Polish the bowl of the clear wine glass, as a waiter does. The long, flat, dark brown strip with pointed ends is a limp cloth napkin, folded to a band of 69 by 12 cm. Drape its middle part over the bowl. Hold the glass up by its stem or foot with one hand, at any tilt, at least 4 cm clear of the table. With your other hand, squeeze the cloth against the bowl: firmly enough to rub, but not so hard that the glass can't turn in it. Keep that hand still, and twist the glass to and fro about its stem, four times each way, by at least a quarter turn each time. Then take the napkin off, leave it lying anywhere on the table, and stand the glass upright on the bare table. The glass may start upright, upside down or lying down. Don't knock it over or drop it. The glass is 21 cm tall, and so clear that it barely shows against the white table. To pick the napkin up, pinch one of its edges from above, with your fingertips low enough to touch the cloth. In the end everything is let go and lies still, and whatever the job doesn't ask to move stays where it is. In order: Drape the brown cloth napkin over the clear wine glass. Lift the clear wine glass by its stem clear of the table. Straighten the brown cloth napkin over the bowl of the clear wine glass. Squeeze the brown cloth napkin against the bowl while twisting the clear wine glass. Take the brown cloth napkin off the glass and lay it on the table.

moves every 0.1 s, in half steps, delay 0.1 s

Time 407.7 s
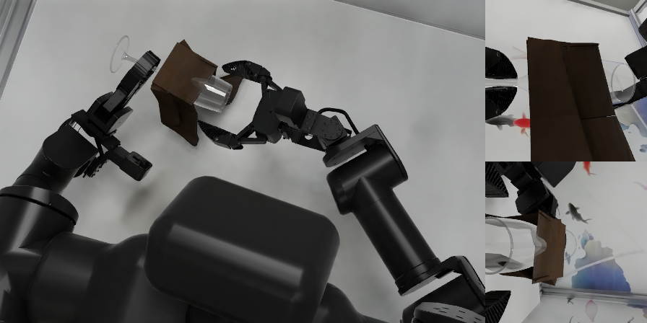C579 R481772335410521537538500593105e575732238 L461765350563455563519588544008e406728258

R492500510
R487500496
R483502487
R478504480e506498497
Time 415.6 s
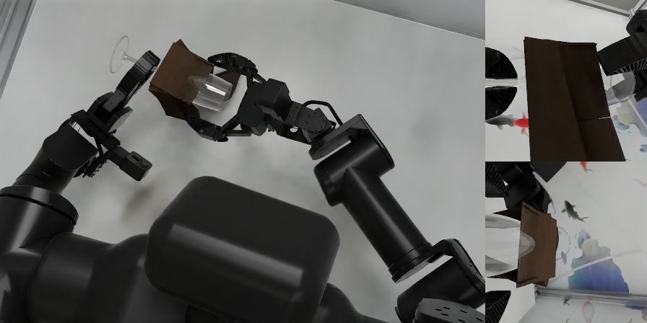C579 R474771338410520537538500592105e573731244 L461765350563455563518588544008e406728258

R496510499e506494511
R498508498e508494511
R501508496
R502508498
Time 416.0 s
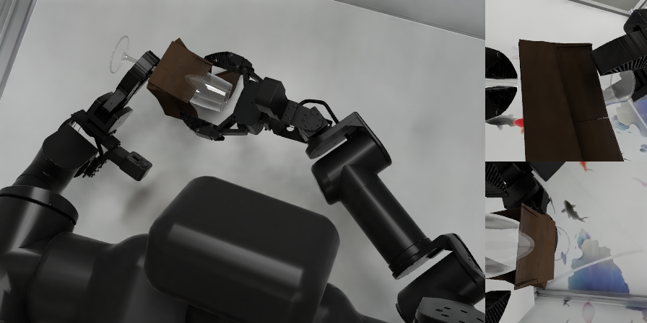C579 R473771339410520537538500592105e573731245 L461765350563455563519588544008e406728258

R502508498
R502506498
R502506498
R502504500
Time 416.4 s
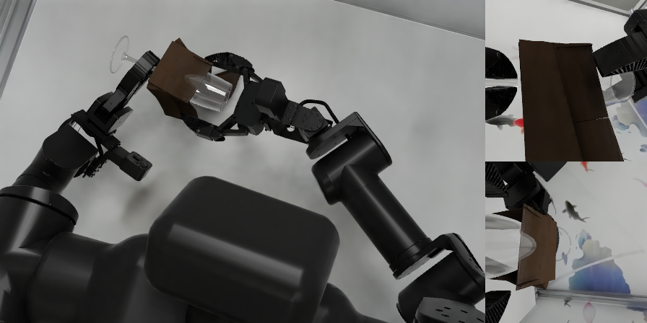C579 R473772339410521537538500592105e573731245 L461765350563455563519588544008e406728258

hold
hold
hold
hold
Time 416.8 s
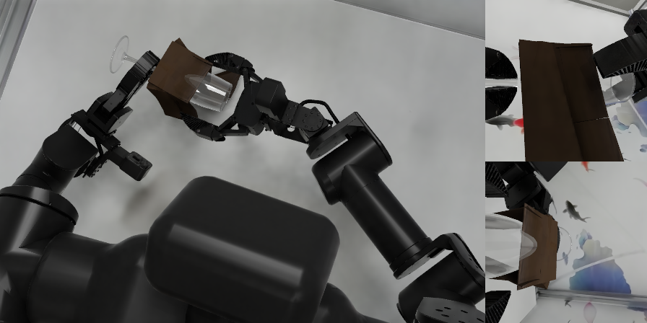C579 R474772339410521537538500592105e573730245 L461765350563455563519588544008e406728258

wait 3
R500500500500500500495
R502500500500500500495
R502500502500500500495
R502500502500500500494
R502498502500500500494
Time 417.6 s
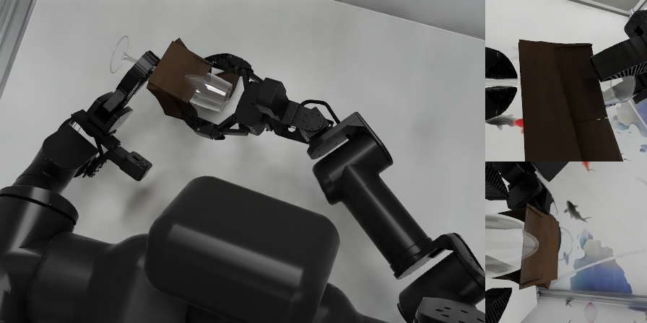C579 R474773339410522537538500592100e574730245 L461765350563455563519588544008e406728258

R502498502500500500494
R500498502500500500494
R500496502500500500494
R500498500500500500494
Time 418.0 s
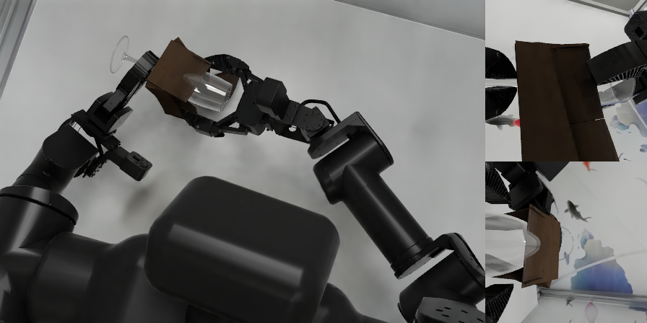C579 R474773339410522537538500593093e574730246 L461765350563455563519588544008e406728258

R500498500500500500494
R500500500500500500494
R500500500500500500494
R500500500500500500494
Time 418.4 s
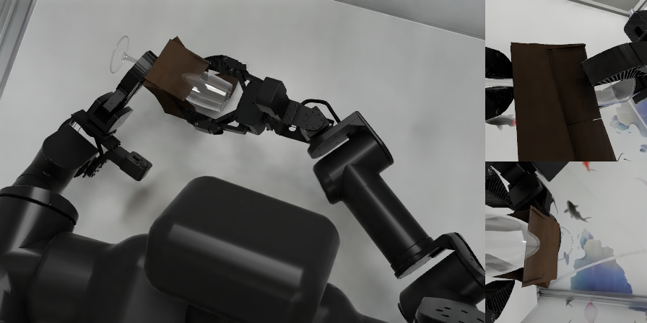C579 R474772339410522537538500593086e574730246 L461765350563455563519588544008e406728258

R500500500500500500494
R500500500500500500494
R500500500500500500494
R500500500500500500494
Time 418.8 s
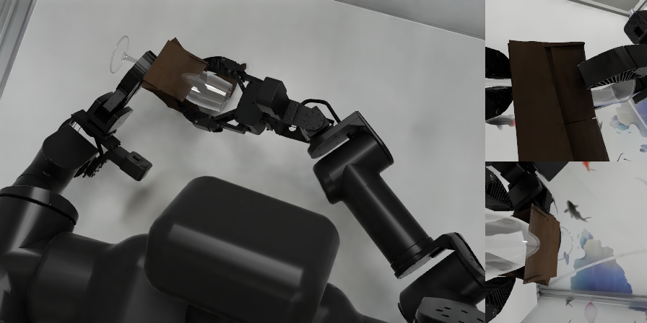C579 R474772339410522537538500593079e574730246 L461765350563455563519588544008e406728258

R500500500500500500494
R500500500500500500494
R500500500500500500494
R500500500500500500494
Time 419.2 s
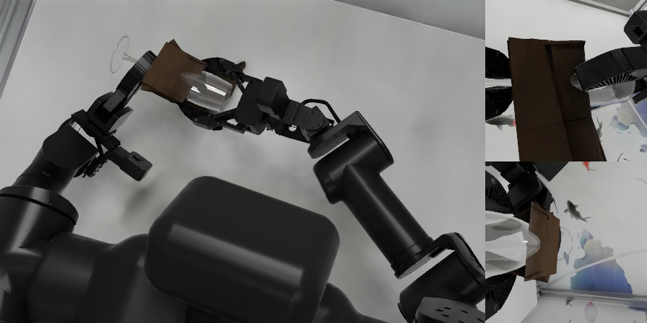C579 R474772339410522537538500593074e574730246 L461765350563455563519588544008e406728258

R500500500500500500494
R500500500500500500495
R500500500500500500495
R500500500500500500507
hold
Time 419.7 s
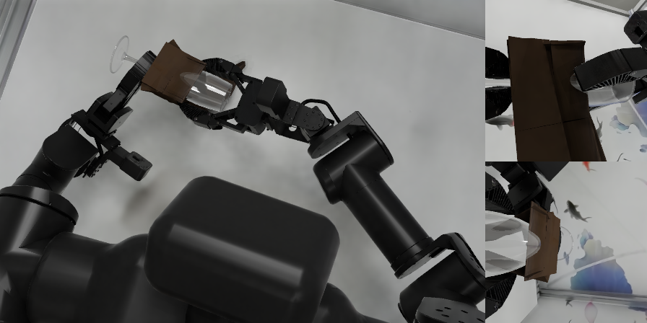C579 R474772339410522537538500593072e574730246 L461765350563455563519588544008e406728258

R504500499
R507500497
R507500497
R507500497
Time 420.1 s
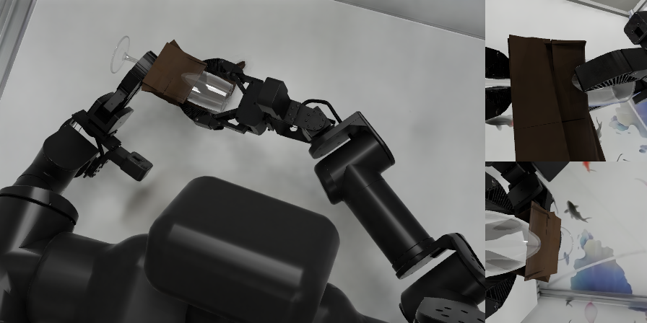C579 R475772338410522537538500593072e574730245 L461765350563455563519588544008e406728258

R506500499
R506500499
R508500498
R510500498
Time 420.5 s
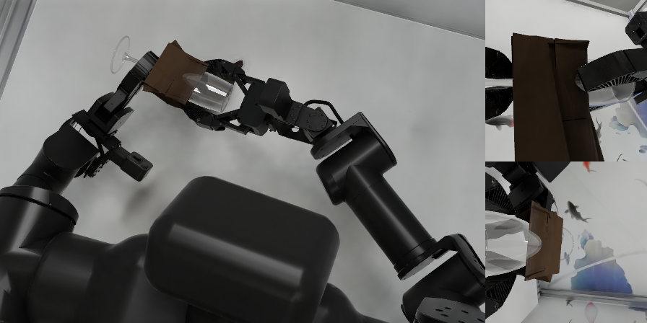C579 R475772338410522537538500593071e575730245 L461765350563455563519588544008e406728258

R510500498
R510500498
R508500498e511496504
R504500499e509496504
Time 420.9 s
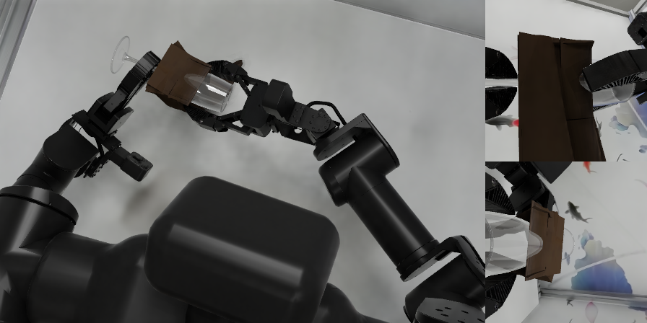C579 R477772338410522537538500593071e576730244 L461765350563455563519588544008e406728258

hold
hold
hold
hold
L500502502487500507492
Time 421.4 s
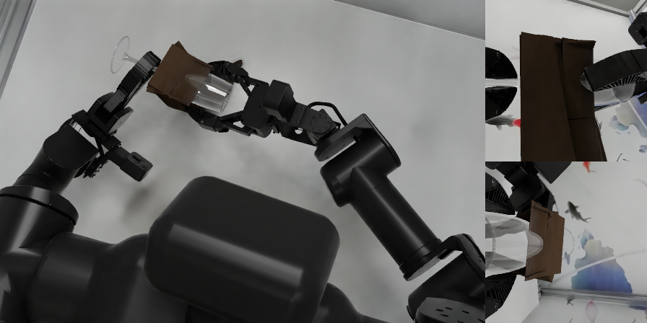C579 R477772337410522537538500593071e577729245 L461765350563455563519588544008e405727258

L501506504472500512492
L500506498456502517492
L501508496447502520492
L502506491439502524492
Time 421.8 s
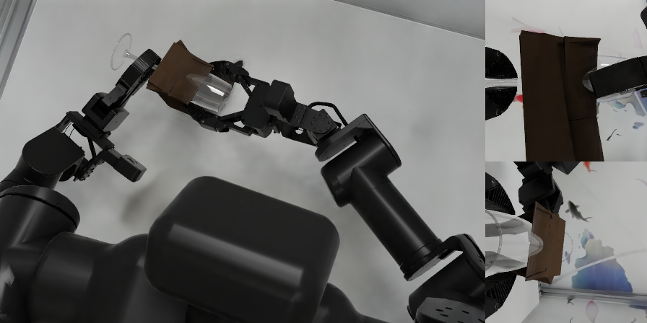C579 R477773338410522537538500592071e577729245 L461767352566479572509598520009e395720252

L504506489434502527492
L504504487428504528492
L503504485424504529492
L503500485424504531492
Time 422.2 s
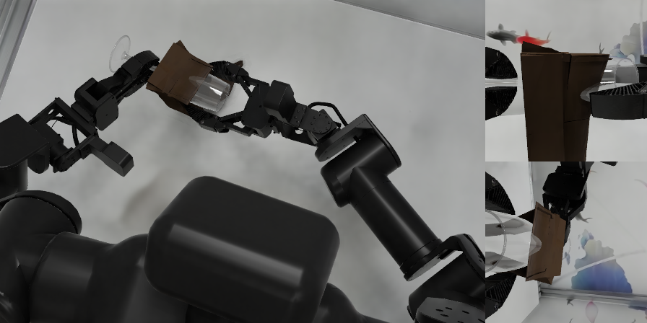C579 R477773337410522537538500593072e577729245 L461771351565532569488594467009e381705249

L504498487424504531492
L506498489428504530492
L507496493434504527491
L509494494441504524492
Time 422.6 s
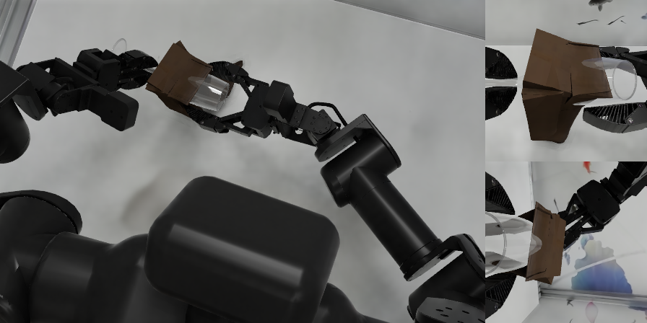C579 R477773337410522537538500593072e577729245 L459774348552578535470555422008e376697261

L509494496447504522492
L508496498456502517492
L510496498466502513492
L511496502498502500492
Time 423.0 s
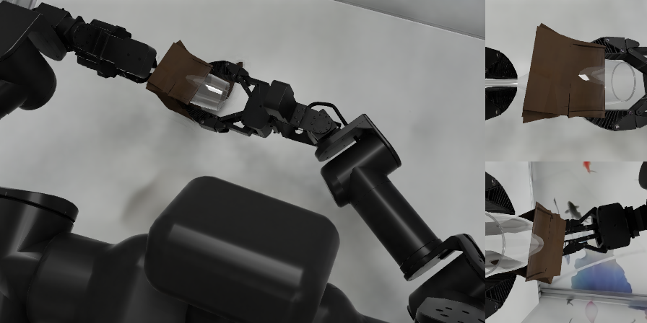C579 R477772337410522537538500593072e577729245 L458774347539592502463517409008e381700276

L514496508526502489492
R497502493 L508498500543502481492
R497504493 L506498501553502478492
R495504493 L504496497561502476492
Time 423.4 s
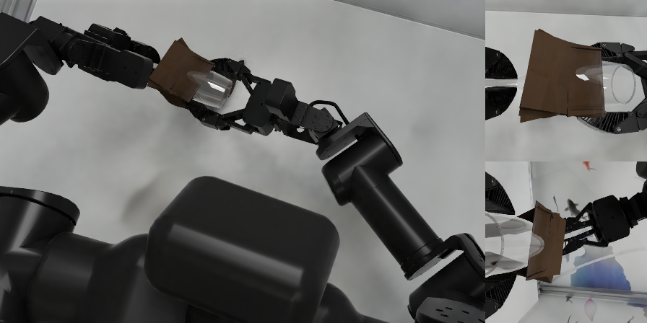C579 R478772339410522538539499592072e577729245 L460773349547586521466540415008e378697271

R497504493 L501496496566500473492
R497504494 L501496494570500470492
R499504496 L501498494573498468492
L499498494575498467492
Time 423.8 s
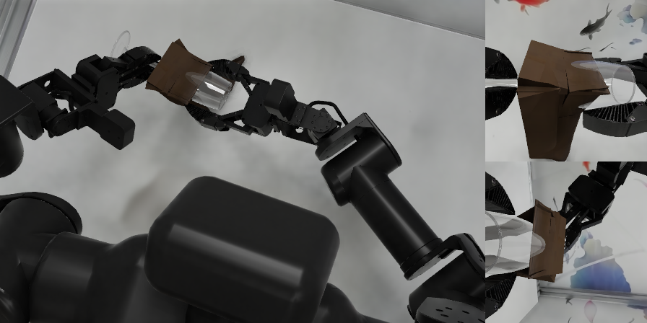C579 R477772338410522537538499592072e577729245 L461769352562552559479583449008e375697256

L501498494575498467492
L503496495572500470492
R503498506 L506496497568500471492
R503498506 L507498497560500474492
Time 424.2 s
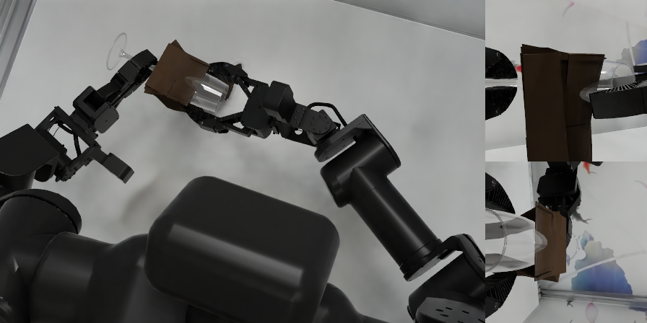C579 R477773337409522536537500593071e577729245 L460766351568497574501600503008e386711249

R503498506 L509502496555500477492
R503496506 L508502498543500481492
R503496506500500502507 L508502500534500485492
R501496504 L509504502504502497492
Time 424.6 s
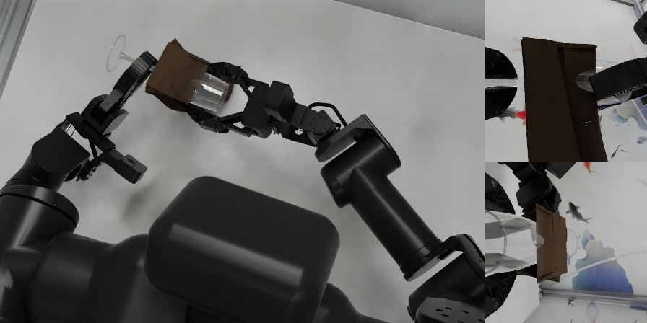C579 R477773337410522537538500593070e577729245 L460764350564459565517590541008e400724255

R501496504 L511512504474502511492
R496492499 L505508495457502519492
R493494497 L504508491447502520492
R495496497 L504508489437504524492
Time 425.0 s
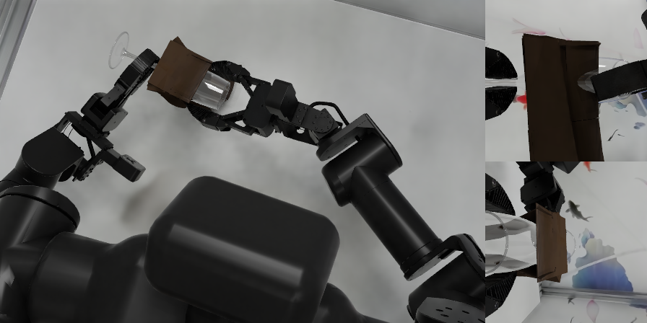C579 R478773338410522537538500592070e577729245 L461767352566479572509597521008e395720252

R497496496 L506510489432504527492
R498498498 L505506485428504530491
L505506485424504531491
L505502485424504531491
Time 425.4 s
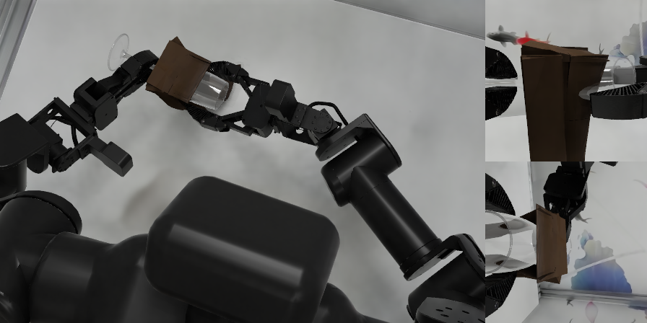C579 R477773337409521537537500593070e577729245 L460771351565532569488594468009e380704250

L503502485424504531491
L506498487428502528491
R503502504 L507496493432504527491
R503500504 L507494495439504524491
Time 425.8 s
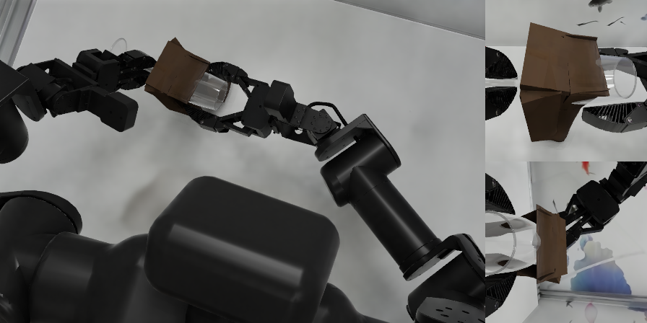C579 R477772337409521536537500593070e577730245 L459774348553577535470556422009e375695262

R503502504 L508492498447504522492
R505502503 L510494498459502518492
R504502501 L510496500466502513492
R502502500 L510498500481502506492
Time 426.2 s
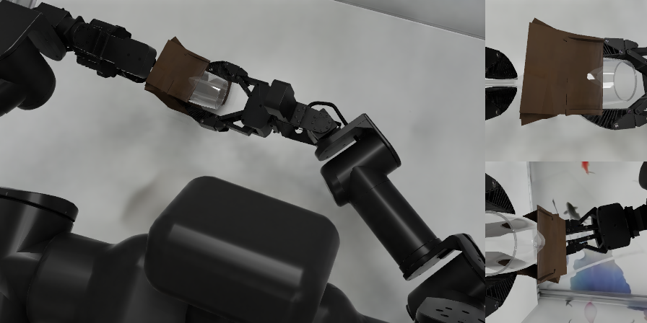C579 R477772337409521536537500593069e576730245 L458773347539592502463517409008e381699278

L511498504
L508500498
R499502496 L507502497
R499502496500500498507 L507502497
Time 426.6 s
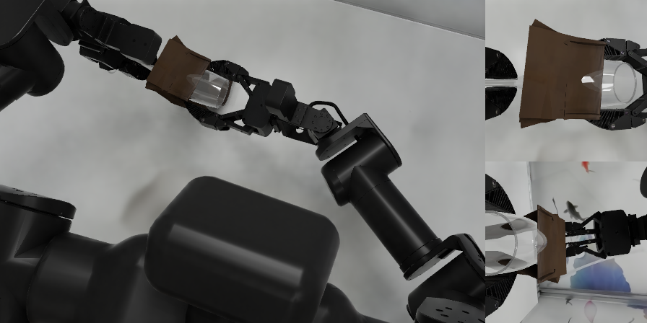C579 R477772338410521537538500593069e577729245 L459773347537593497463512408008e383701281

L507500497
L506500497
L506500497
L504500497
